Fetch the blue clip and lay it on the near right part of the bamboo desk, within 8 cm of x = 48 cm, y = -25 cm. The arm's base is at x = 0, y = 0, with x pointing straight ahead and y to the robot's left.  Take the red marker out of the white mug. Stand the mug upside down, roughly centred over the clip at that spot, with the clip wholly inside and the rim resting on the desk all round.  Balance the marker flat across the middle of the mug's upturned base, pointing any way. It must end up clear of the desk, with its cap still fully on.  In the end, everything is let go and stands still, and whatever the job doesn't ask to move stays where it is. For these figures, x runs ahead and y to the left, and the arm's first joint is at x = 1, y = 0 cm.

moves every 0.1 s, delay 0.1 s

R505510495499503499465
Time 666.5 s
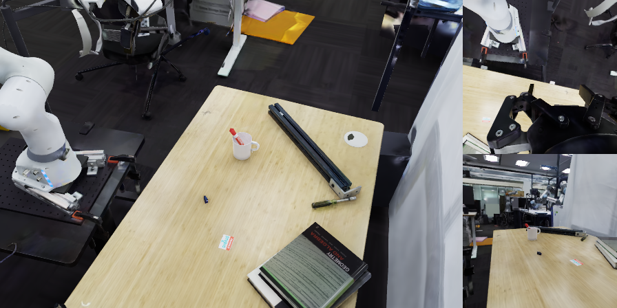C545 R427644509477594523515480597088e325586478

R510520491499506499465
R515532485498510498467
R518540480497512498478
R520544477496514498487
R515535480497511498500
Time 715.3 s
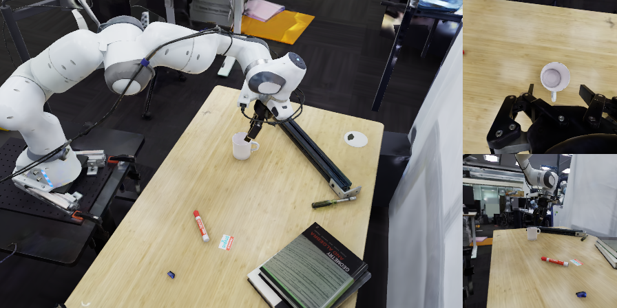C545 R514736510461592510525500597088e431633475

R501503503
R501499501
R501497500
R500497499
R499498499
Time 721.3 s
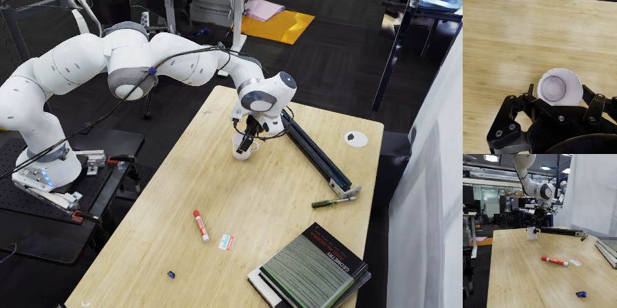C545 R508752513459591511526500596088e432636475

hold
R500500499500500500460
R500500499500500500460
R500500499500500500460
R500500499500500500460
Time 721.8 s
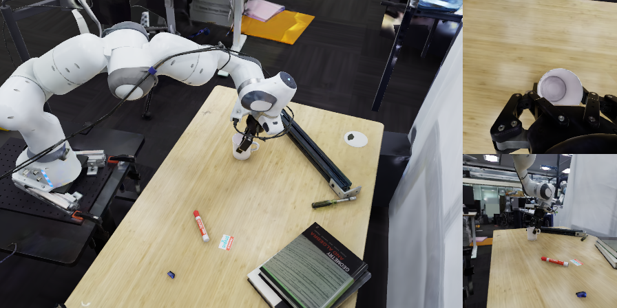C545 R508752513459591511526500596072e432636474

R500500499500500500460
R500500499500500500460
R500500499500500500460
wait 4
R500497499499501498490
R500493499499502496490
R498490496497507490490
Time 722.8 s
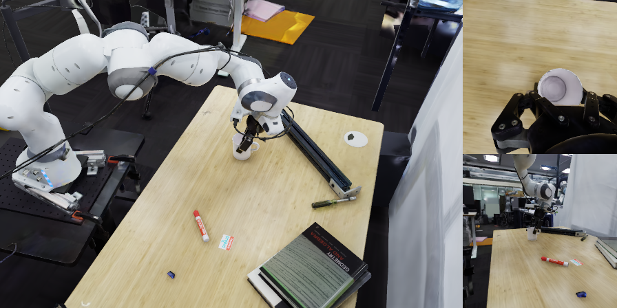C545 R508752512459591511527500596072e431634474

R495487492495511484490
R488484487492514480490
R481483482490515479490
R475482479488516479490
R473482477487517479490
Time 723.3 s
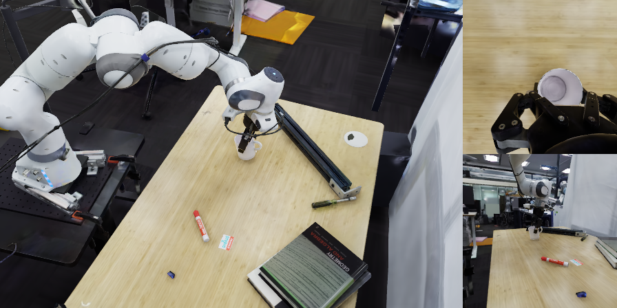C545 R510751511482598510541498591072e426623473

R473484476486517479490
R475485477486517478490
R476486479486517478490
R477487481486517479490
R478487483486517480490
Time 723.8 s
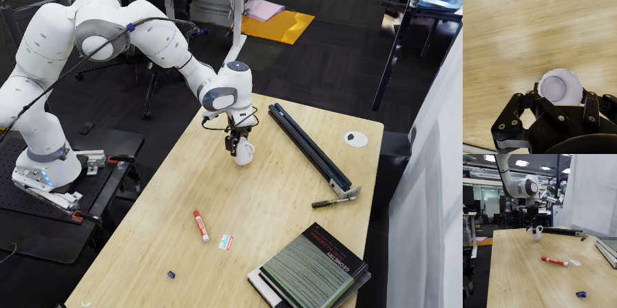C545 R505750502507599493558502582072e417610480

R481487484486517480490
R483487486486517480490
R484488487487517480490
R484490488487516481490
R485492488486516482490
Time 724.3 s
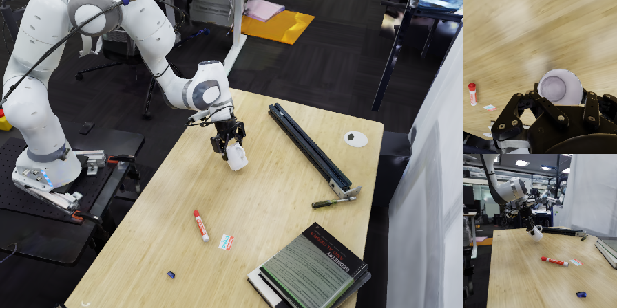C545 R501750495525591468573504568072e411606494

R486495488485516483490
R487498486484516484490
R489502486483516485490
R490505486482516486490
R493506485481515486490
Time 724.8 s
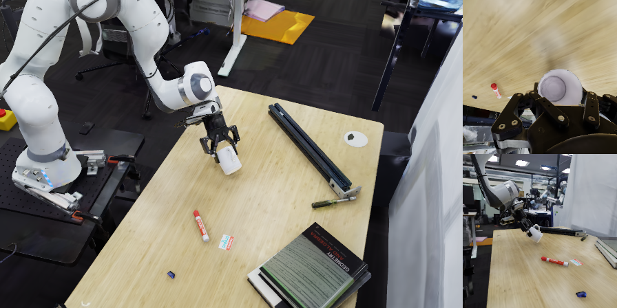C545 R494750490531576443586503551072e407608508

R497506486480514487490
R501504491485510490490
R502504493487509491490
R502504493488509492490
R501503493489509493490
